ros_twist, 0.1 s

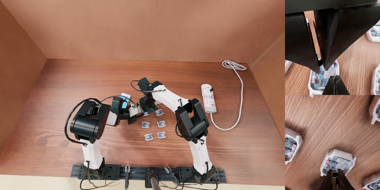R 342 24 36, -8 16 -98, -84 -55 -2, 6. L 319 48 23, 23 -86 -46, -97 -25 0, 0. Camera 4 48 859, 48 0 -88, 3 -100 2

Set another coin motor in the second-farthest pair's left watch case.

right_twist: {linear: {x: -0.010, y: -0.004, z: -0.041}, angular: {x: -0.09, y: 0.07, z: 0.00}}
right_gripper: {position: 0.003}
left_twist: {linear: {x: 0.000, y: 0.000, z: 0.000}, angular: {x: 0.00, y: 0.00, z: 0.00}}
left_gripper: {position: 0.000}
